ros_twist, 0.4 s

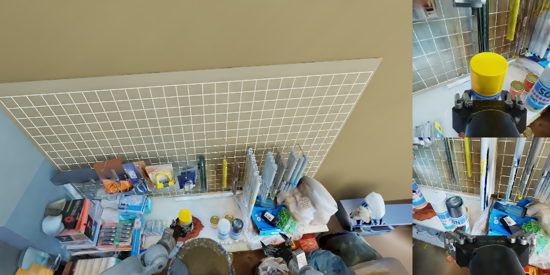R 306 -323 198, 79 23 -56, 29 -96 1, 104. L 444 86 160, 74 -38 -55, -48 -87 -5, 66. Camera -55 -17 1283, 70 -3 -71, -8 -100 -3

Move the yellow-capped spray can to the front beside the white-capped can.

right_twist: {linear: {x: 0.000, y: 0.000, z: 0.000}, angular: {x: 0.00, y: 0.00, z: 0.00}}
right_gripper: {position: 0.104}
left_twist: {linear: {x: -0.037, y: -0.107, z: -0.034}, angular: {x: 0.04, y: 0.00, z: -0.27}}
left_gripper: {position: 0.025}
